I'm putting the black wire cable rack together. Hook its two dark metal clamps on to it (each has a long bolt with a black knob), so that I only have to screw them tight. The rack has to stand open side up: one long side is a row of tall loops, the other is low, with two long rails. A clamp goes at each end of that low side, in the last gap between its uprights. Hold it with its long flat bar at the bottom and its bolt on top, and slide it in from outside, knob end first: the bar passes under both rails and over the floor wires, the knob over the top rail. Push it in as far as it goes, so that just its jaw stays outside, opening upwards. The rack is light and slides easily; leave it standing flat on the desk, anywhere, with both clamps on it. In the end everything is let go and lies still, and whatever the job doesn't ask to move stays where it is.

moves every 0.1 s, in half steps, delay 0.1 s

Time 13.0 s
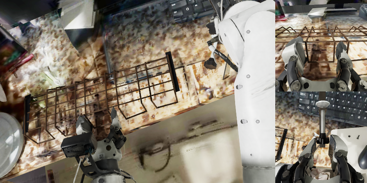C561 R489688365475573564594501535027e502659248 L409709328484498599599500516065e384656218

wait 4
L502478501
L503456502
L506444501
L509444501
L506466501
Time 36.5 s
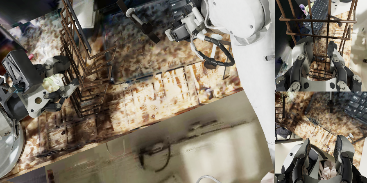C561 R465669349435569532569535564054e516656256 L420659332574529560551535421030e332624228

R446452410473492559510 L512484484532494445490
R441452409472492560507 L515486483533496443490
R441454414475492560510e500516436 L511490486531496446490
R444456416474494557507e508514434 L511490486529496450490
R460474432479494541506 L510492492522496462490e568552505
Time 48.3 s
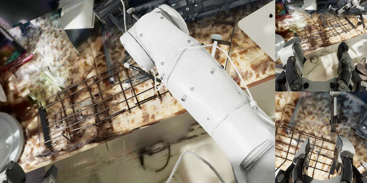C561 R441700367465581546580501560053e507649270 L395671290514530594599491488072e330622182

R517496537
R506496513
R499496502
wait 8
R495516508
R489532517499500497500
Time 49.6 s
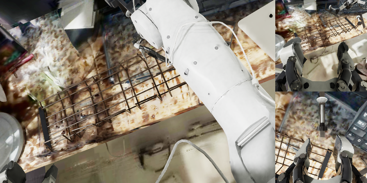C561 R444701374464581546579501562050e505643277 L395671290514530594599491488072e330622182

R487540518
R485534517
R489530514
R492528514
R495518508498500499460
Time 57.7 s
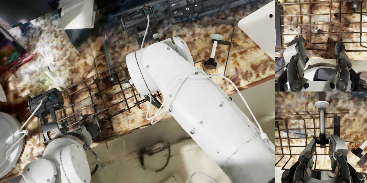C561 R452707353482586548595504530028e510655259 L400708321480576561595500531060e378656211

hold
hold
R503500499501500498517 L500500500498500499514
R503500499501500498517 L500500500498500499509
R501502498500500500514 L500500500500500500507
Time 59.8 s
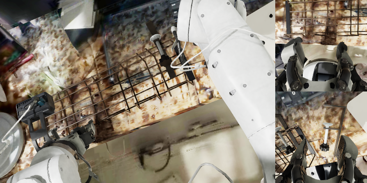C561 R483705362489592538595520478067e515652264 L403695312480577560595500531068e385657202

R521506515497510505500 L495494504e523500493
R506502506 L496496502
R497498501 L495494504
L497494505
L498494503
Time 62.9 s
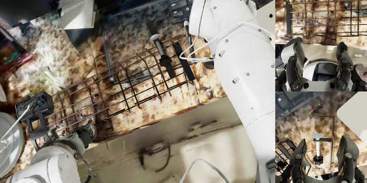C561 R485714365491592538594520473069e512651266 L403694313480577561595500531068e387657201

R499518506498502499460 L498496503
R502508501498502499460 L499496502
R502500501500500500460 L499496502
R503502499500500500460 L498496503
R503502499500500500460 L498496503
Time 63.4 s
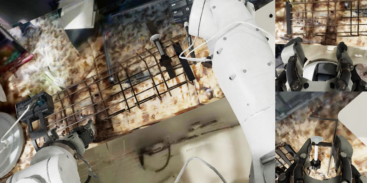C561 R485716366492592537594520472047e511651267 L403694313480577561595500531068e387657202

R503502499500500500460 L498496503
L498496503
L498496503
L499496502
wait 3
R500474500 L506490520498510492500
R498448499 L513482539494522482500
R478424505505500508490 L511468566494532475493
R457418504507500516490 L514464579493538470493
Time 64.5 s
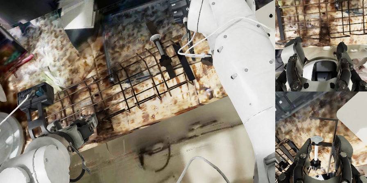C561 R484708366490592537593522472047e511651266 L407692319500581559598488516066e385656210

R419436501510502532490 L510460589494542468490
R390460499513504543490 L511458592493544465494
R375478493511502550490 L509462588492540467492
R375480493512502552490 L509464584493536470495
R377482494512504552490 L507472564493528477495
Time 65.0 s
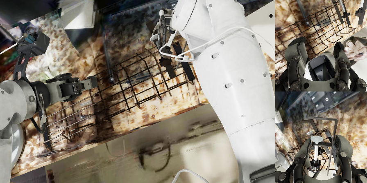C561 R461697367462580547581553474047e504654262 L413683337543578546590461483055e379652230

R375482493513504551490 L504480547495520485500e470456571
R382486492511504547490 L502492523498508492500e469474535
R389488492507504545490 L492500509
R416492495505502534490 L496504500
R439496495504500524490
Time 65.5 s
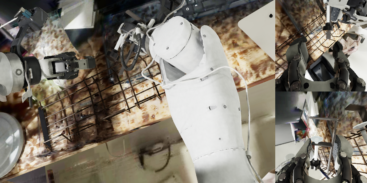C561 R432692366436553556551584480047e490655254 L415680345555574539583451473051e374645243

R471498498501500513490 Le482494503
R488500497 Le482494503
R496498500 L494504499
R496498500
R496498500
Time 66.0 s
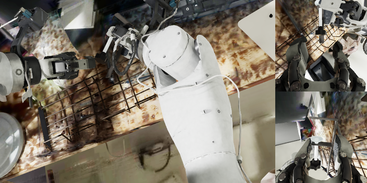C561 R427692366432547557544588481047e487655253 L414680345555574539583451474051e373644244

R496498500
R497496501
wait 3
L509510513489504498500
L516518527482508496500
L524520529486508496500
L523522524492504497500
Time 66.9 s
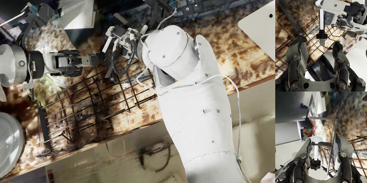C561 R427692366432547557544588481047e486655253 L416683348558575531582448475051e374640249

L524526515e504480524
L521522511e501484517
L510516504499500502460
L502506501500500500460
L504500500500502500461
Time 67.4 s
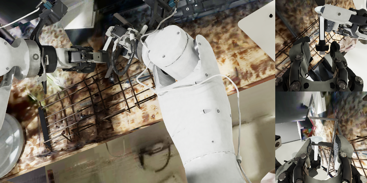C561 R427692366432547557544588481047e486655253 L420688351559576529581447476034e375636254

L502500501500500500473
L502500501500500500473
L502500501500500500473
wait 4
R498500499500500500526
R498500499500500500526
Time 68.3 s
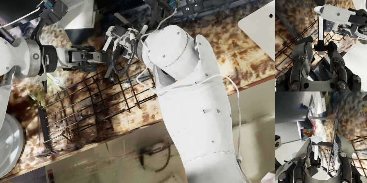C561 R427692366432547557544588481048e486655253 L420688351559576529581447475029e375636255

R498500499500500500522
R503504499498502499506
R503504499
R503506499
R503508499
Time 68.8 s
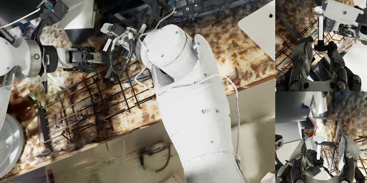C561 R426691366432546557544588481071e487655252 L420688351559576529581447475029e376636255

R524492480
R545478462
R553476460
R549482462
R524500458505494484500e536516468 L474502500505490508490
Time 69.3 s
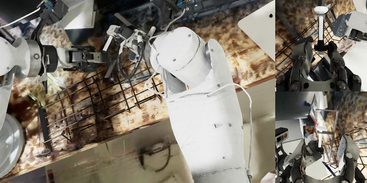C561 R434684359432546557544588481071e490658245 L420688351559576529581447475029e374637253

R503518454509490470500e539514472 L448504500508480517490
R481532436514482455500 L415512496514470527490
R477534424518478445500 L399512496517462534490
R472536416519476439500 L389512492517458537490e458532436
R470534415519476439500 L388512491519458538490e465524443
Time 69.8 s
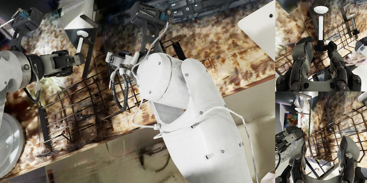C561 R431690344447564556577564501071e498661239 L399688353527581552595470497029e369643243

R468534412519476439500 L385514492518458539490
R468534412519474439500 L388514491519458538490
R470532415517474442500 L405528493516464531490
R472528424518476445500 L423546492512470526490
R478520444515482457500e486500496 L456556491505484515490
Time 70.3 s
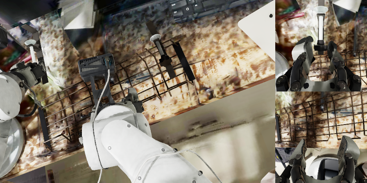C561 R425697325470576558595519524071e503661238 L374691353485573567596496526029e366647234

R482520458509486470500e479500485 L486558492500494504490
R492514476504496486500 L497536493
R499512487 L498516496
R504508498
R506506499
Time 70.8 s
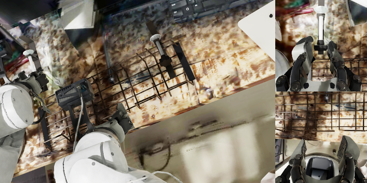C561 R422699319479576562595500532071e500661237 L370699352478572566595500532029e368649232

R504506500
R503506499
R503506499
R504506500
R504504500
R506504499
R506506499
R504506500
R504506500
R504506500
R504506500
R504506500
R503504499
R503502499
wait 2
R501516510 L501514498497500501490
R499530521497498501500 L501528498497498501490
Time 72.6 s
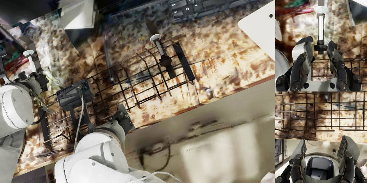C561 R422700319479576562595500531071e500661237 L370700352478572566595500532029e368649233

R499534525 L502534497497496501490
R496526528 L502534497496496500490
R492524524e478498501 L501520498
R493522522e478498498 L503506499
R497514512500502500460
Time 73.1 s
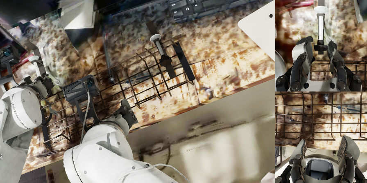C561 R421708325479576561595501532071e497661239 L370706351476573564594501534029e370649234

R499506502500500500460
R500500500500500500460
R500500500500500500460
R500500500500500500460
hold
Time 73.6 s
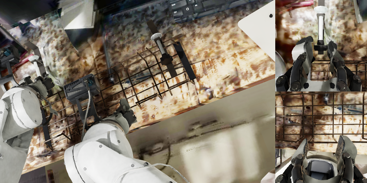C561 R421708325479577561595501532062e496661238 L370706351476573564594501534029e371649234

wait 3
L500504500
L500506500
L498508499
L498508499
L498510499
L498510499
L498510499
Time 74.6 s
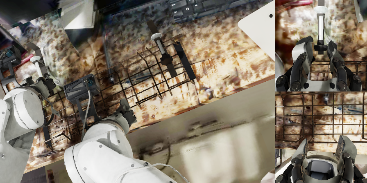C561 R421708325479577561595501532062e496661238 L370708351476573564594501534029e371649234

L498510499
L498510499
L498510499
L499514497
L500500500500500500490
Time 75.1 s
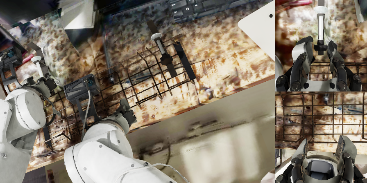C561 R421708325479577561595501532062e496661238 L370708352476572565594501534029e372649234

L500500500
hold
hold
hold
L501496479499498502490
L503492457498494503490
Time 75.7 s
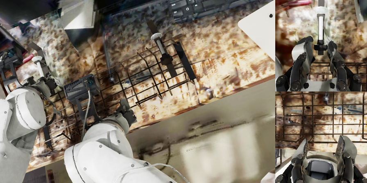C561 R421708325479577561595501532062e496661238 L371708351476573564594501534029e372650233

L507496459500496504490
L507500474503500502490
L503498483502500501490
L500496486497500501490
L502498485492500497490
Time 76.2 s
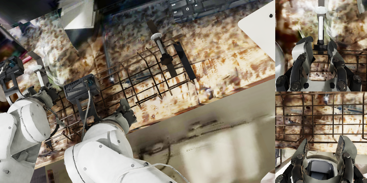C561 R421708325479577561595501532062e496661238 L372707345474572564593502536029e371651228

L502500482488500497490
L501500484484500495490
L500500488484500495490
L501500487488500497490
L502500482489500498490
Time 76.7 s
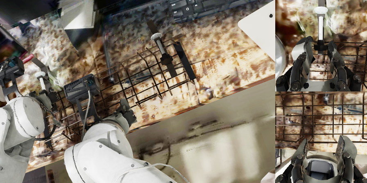C561 R421708325479577561595501532062e496661238 L374708340477581555593503536029e369650229

L504500474492500497490
L506498471
L508502468496500500490e505510477
L508506468491500499490e509508482
L510504473495500497490
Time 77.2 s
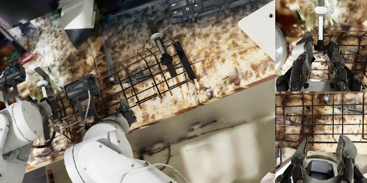C561 R421708325479577561595501532062e496661238 L376708333478585549593504536029e368651226

L509502475
L505502477
L501502479
L501502487
L497502493
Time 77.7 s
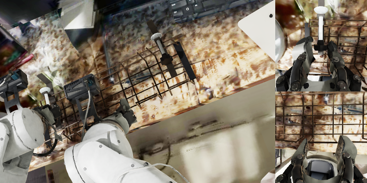C561 R421708325479577561595501532062e496661238 L378708329479585549594503535029e368652223

L498504496
L498504496
L498504496
L498504496
L498504496
L498502496
L498502496
L499502497
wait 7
R500500500500500500514 L499502497497500501517
R500500500500500500512 L501502498497500501517
R502500501500500500511 L500502500498500499514
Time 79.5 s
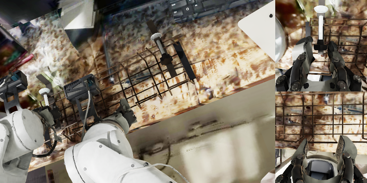C561 R421708325479577561595501532066e496661238 L377708328479586547594503535035e368652223

L499494506
L497494508
L497494508
L497492508
R503482488 L500474500
R506466475 L504454493
R506448468 L506438490
